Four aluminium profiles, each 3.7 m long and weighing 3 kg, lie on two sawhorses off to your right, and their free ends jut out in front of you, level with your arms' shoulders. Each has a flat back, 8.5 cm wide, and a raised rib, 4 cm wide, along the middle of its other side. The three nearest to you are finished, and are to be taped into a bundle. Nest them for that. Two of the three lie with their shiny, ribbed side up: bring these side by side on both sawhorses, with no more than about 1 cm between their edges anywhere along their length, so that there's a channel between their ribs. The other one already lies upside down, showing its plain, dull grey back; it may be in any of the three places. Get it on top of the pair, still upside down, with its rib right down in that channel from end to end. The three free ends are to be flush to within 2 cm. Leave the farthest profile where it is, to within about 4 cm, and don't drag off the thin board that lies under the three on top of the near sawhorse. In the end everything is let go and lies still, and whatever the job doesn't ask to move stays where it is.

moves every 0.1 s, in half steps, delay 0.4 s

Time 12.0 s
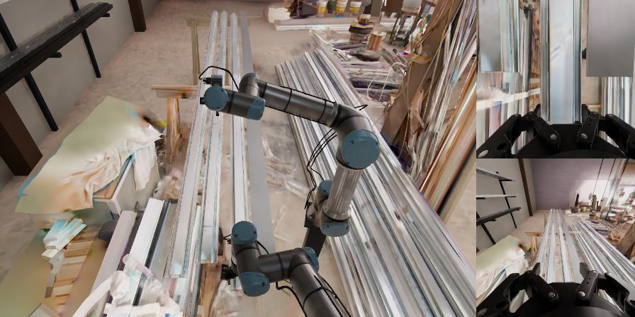C542 R487650504499553585600500501087 L510756362500600498600500501086

L487494541
L487494541
L487494541
L487494541
L487494541
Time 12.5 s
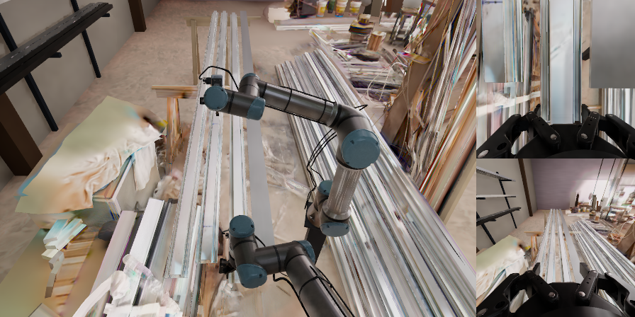C542 R487650504499553585600500501087 L508756368501600498600499501086

L487494541
L487494543
L487494543
L487494543
L487494541
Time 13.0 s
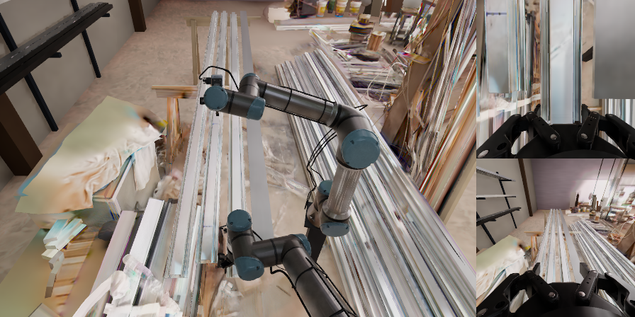C542 R487650504499553585600500501087 L506756373501600498600499501085

L487496541
L487496541
L487494541
L487494541
L487494541
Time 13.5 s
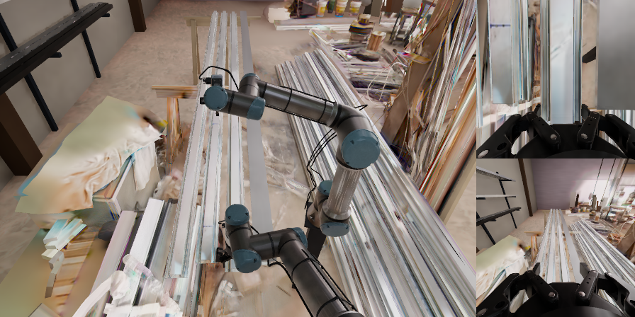C542 R487650504499553585600500501087 L505756378501600499600499501085

L487496541503502501490
L488498538
L490506533
L491512529
L498518518
